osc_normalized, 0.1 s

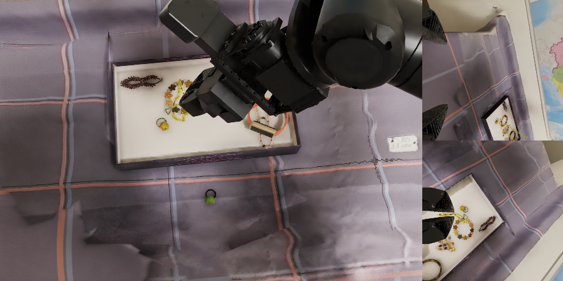R 480 31 164, 30 41 -86, 80 -60 0, 5. L 266 445 207, 75 -29 -59, -36 -93 0, 92. Camera 167 26 859, 33 -3 -94, -8 -100 0

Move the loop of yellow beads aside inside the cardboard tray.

[0.014, -0.018, 0.023, 0.004, -0.007, -0.006, 1.00, 0.000, 0.000, 0.000, 0.000, 0.000, 0.000, -1.00]
